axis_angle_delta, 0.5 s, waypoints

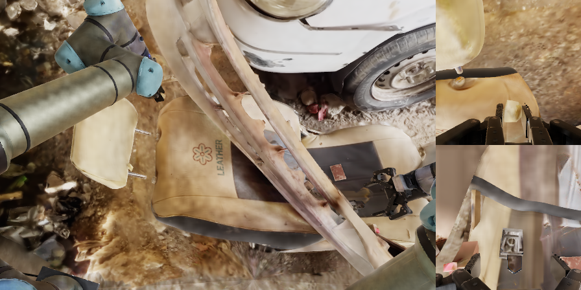R 526 -444 309, -18 45 -87, 92 39 1, 87. L 612 260 496, -1 -27 -96, 97 23 -8, 25. Camera 140 -53 1259, 42 12 -90, 27 -96 0

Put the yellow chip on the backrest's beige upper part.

right position: 0.0 0.0 0.0; gripper: 8.8
left position: -7.9 -10.8 -2.4; rotation: 0.56 -0.45 0.70 15.1; gripper: 0.0
